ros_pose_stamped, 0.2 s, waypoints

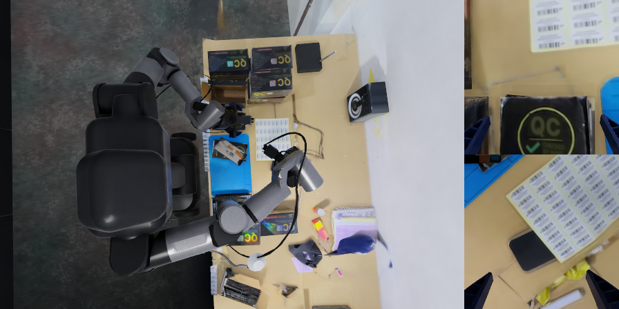R 488 15 177, -4 16 -99, 64 76 10, 85. L 332 230 44, 48 9 -87, -9 -99 -15, 100. Camera 280 -13 1174, 0 7 -100, 100 -8 0
right_pose: {position: {x: 0.4883, y: 0.0148, z: 0.1771}, orientation: {x: -0.338, y: -0.937, z: -0.069, w: 0.047}}
right_gripper: {position: 0.0848}
left_pose: {position: {x: 0.3325, y: 0.2304, z: 0.0442}, orientation: {x: -0.965, y: 0.062, z: -0.246, w: 0.060}}
left_gripper: {position: 0.1003}

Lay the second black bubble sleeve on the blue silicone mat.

right_pose: {position: {x: 0.4884, y: 0.0147, z: 0.1773}, orientation: {x: -0.339, y: -0.937, z: -0.068, w: 0.048}}
right_gripper: {position: 0.0856}
left_pose: {position: {x: 0.3318, y: 0.2307, z: 0.0423}, orientation: {x: -0.966, y: 0.061, z: -0.244, w: 0.061}}
left_gripper: {position: 0.1010}
